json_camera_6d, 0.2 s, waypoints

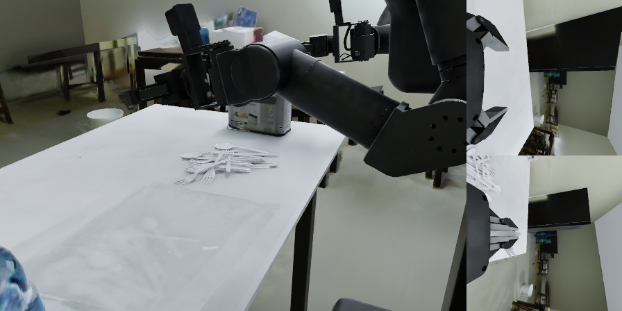R 138 -293 1156, -96 3 28, 26 -32 91, 13. L -172 -120 816, -77 7 63, 58 -31 75, 107. Camera 392, 0 -93 -37
{"right": {"position": [0.138, -0.293, 1.156], "rotation": [-0.122, -0.946, -0.301, 0.255, -0.323, 0.911], "gripper": 0.013}, "left": {"position": [-0.172, -0.120, 0.816], "rotation": [-0.248, -0.947, -0.204, 0.581, -0.314, 0.751], "gripper": 0.107}}

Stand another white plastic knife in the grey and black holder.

{"right": {"position": [0.140, -0.273, 1.162], "rotation": [-0.130, -0.945, -0.301, 0.255, -0.325, 0.911], "gripper": 0.000}, "left": {"position": [-0.172, -0.120, 0.816], "rotation": [-0.248, -0.947, -0.204, 0.581, -0.314, 0.751], "gripper": 0.107}}
